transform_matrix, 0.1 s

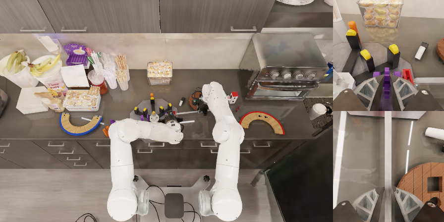R 598 -176 54, 7 17 -98, 99 13 10, 10. L 567 19 69, 81 10 -57, 12 -99 -1, 8. Camera -111 26 1234, 51 1 -86, 1 -100 -1
right matrix: -0.141 0.987 0.075 0.598 0.976 0.127 0.175 -0.176 0.163 0.098 -0.982 0.054; gripper: 0.010
left matrix: 0.568 0.122 0.814 0.567 0.064 -0.992 0.104 0.019 0.820 -0.007 -0.572 0.069; gripper: 0.008

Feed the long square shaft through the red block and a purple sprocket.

right matrix: -0.142 0.987 0.075 0.597 0.976 0.128 0.176 -0.169 0.164 0.098 -0.982 0.055; gripper: 0.000
left matrix: 0.568 0.123 0.813 0.567 0.065 -0.992 0.105 0.019 0.820 -0.007 -0.572 0.070; gripper: 0.000
